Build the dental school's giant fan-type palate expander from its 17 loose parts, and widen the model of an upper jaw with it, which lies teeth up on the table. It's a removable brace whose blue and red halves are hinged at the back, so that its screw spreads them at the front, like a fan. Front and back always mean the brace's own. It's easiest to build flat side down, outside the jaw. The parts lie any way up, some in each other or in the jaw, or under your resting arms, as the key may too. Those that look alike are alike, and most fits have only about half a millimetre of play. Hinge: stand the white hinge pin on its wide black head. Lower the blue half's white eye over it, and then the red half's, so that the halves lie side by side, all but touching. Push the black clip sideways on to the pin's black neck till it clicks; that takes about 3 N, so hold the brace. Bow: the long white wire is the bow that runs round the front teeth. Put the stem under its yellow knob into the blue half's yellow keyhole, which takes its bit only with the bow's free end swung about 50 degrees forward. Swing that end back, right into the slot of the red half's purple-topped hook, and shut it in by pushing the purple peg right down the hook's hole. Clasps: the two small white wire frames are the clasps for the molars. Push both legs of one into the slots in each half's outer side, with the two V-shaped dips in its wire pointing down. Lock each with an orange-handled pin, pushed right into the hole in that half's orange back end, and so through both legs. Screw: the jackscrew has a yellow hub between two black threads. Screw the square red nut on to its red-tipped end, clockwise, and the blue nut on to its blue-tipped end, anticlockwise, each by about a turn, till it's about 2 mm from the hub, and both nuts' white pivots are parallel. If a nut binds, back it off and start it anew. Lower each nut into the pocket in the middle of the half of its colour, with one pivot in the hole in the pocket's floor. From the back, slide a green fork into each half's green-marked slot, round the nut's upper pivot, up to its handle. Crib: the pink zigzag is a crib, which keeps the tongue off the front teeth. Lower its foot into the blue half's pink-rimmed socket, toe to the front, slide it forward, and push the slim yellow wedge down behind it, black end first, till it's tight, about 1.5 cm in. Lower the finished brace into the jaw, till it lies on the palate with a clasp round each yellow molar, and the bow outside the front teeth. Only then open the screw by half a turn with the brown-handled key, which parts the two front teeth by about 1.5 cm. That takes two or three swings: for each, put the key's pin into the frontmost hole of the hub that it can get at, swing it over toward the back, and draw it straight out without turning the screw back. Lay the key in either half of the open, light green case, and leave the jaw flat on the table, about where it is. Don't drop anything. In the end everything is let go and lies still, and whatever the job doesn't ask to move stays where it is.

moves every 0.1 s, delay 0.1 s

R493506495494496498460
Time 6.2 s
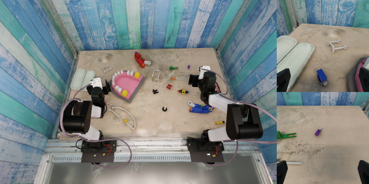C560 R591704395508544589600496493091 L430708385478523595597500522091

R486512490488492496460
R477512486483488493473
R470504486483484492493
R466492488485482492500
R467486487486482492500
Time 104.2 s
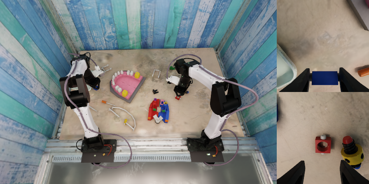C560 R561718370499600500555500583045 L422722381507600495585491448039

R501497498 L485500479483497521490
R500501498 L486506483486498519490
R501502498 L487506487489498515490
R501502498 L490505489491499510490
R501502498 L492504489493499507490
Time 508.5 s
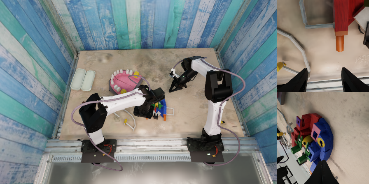C560 R546718370435569468566572522000 L498714328492600497597507478045

R513488491515494520500 L464484501494516506500
R509488492513495517500 L471487501495513504500
R509488494514496517500 L470490500495512504500
R507488495515497516500 L470495498495511505500
R508489494514497516500 L469498497495510505500
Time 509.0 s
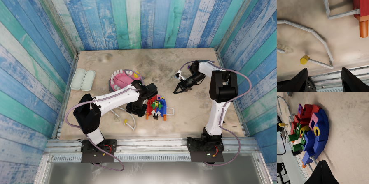C560 R553719367426561472551578536000 L487711328486599491592510462045

R505488496512499513500 L476498498496507504500
R504488497512499512500 L480497499498505503500
R504489495511499512500 L484497500498504503500
R505490495511500512500 L483498500499502503500
R506490496510501511500 L484499500499502503500
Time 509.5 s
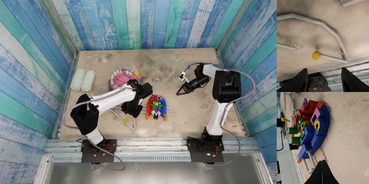C560 R557719366421557476543578545000 L482711327484598488589510456045

R502489496508501510500 L486498499
R501489497507502509500 L490497500
R502489496506502508500 L492497501
R503490495504503507500 L492497501
R502489497504503507500 L492497501
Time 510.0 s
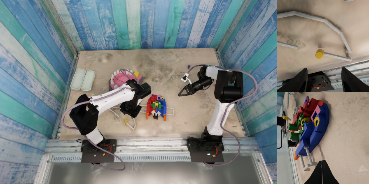C560 R559720365419554479539578549000 L481711327483598487589510455045

R499488497503503506500 L492497501
R497488497502503506500 L493497501
R497488497502503505500 L495498501
R497488498502503505500 L496499501
R497488499502503505500 L498500501
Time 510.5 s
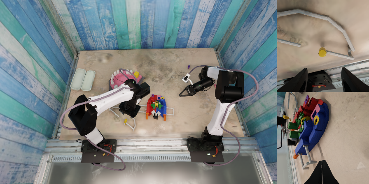C560 R560720365417553480538578549000 L479711327482598488589511455045

R497489500502502504500
R498493500501502503500
R499497498
R500500498
hold
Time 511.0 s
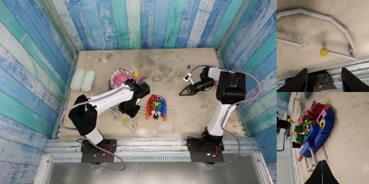C560 R559717365415550483536579550000 L479711327481597488589512455045

hold
hold
L501509501500500499494
L502518502501500497494
L501525501501500497490
L504527503502500496493
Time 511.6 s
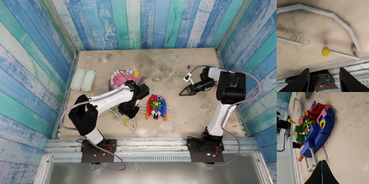C560 R559717365415550483536579550000 L476715325478597486588513455037

L508518506503500495500
L509516507503500495500
L509515507503500495500
L508514505502500496500
L507513505502500496500
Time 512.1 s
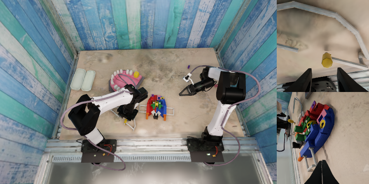C560 R559717365415550483536579550000 L475720325479597486588513455034

L508513505502500496500
L507514504502500496500
L507511504502500496500
L507510504502500497500
L506510504501500497500
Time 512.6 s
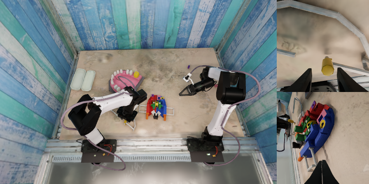C560 R559717365415550483536579550000 L475724324479597486588513455034

L505511503
L505510503
L506508503
L508505504501499497500
L508505505
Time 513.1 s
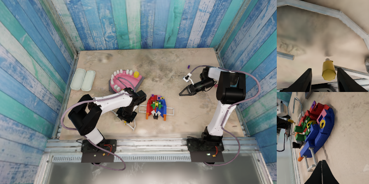C560 R559717365415550483536579550000 L474725324479597486588513454034

L508504504
L508504504
L507504503
L505503502
L504503501
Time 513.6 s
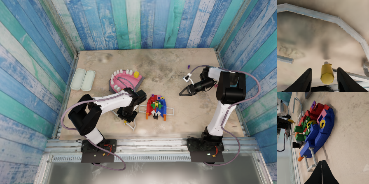C560 R559717365415550483536579550000 L475726325481597488588512455034

L502502500
hold
hold
hold
hold
L501499500500500500467
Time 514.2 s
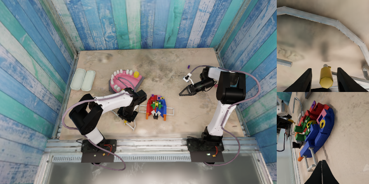C560 R559717365415550483536579550000 L475726325481597487589512455033

L501499500500500500467
L501499500500500500485
L501499500500500500485
L500499500500500500485
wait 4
L497489497499500502490
L494479494498501503490
L498464497498502503490
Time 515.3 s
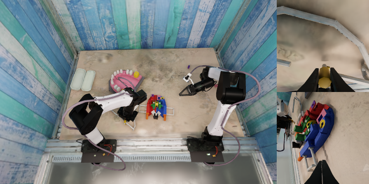C560 R559717365415550483536579550000 L476725326481597487589511455015

L502453499499503502490
L515448509502504498490
L524449515504506496490
L526461516504507496490
L526474514503507498490
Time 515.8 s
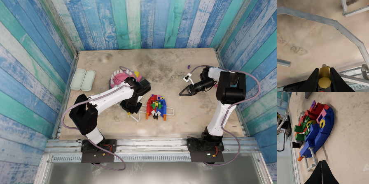C560 R559717365415550483536579550000 L486706334489599495588507454015

L524483514502507499490
L515489508501506500490
L519491511502506498490
L523493513504507497490
L532493519505508496490
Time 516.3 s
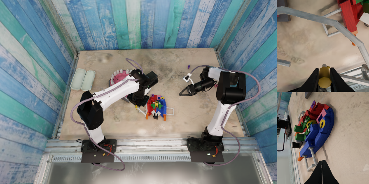C560 R559717365415550483536579550000 L495701340493600499587505450015

L526495515505507496490
L528498517506506495490
L532500520507506494490
L541500526509507492490
L535501522508507493490
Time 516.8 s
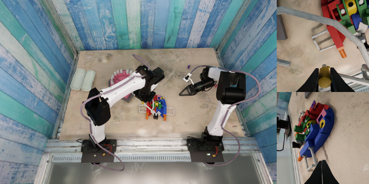C560 R559717365415550483536579550000 L506700347499600503584503446015

L535502522508507493490
L538503524509507493490
L544504528510507491490
L547507529511507491490
L547509530511507490490
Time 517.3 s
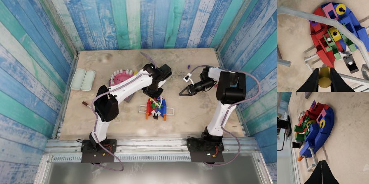C560 R559717365415550483536579550000 L517703355505599509581501442015

L548508530512508490490
L544511527511507491490
L539512523510506492490
L534512520510505493490
L530509518509505494490
